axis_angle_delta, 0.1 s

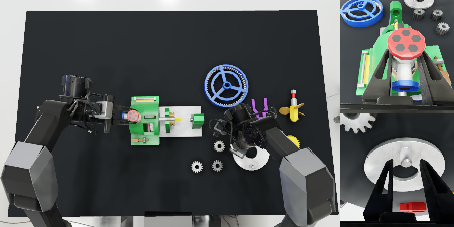R 330 -246 43, -9 -14 -99, 84 -55 0, 30. L 408 116 180, -5 -94 -33, -100 6 -1, 26. Camera 325 3 853, 14 0 -99, 0 -100 0

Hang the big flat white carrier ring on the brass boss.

right position: -0.1 -0.2 -0.6; rotation: 0.07 -0.46 -0.89 0.5; gripper: 2.9
left position: 0.0 0.0 0.0; rotation: 0.89 -0.41 -0.17 0.1; gripper: 0.0
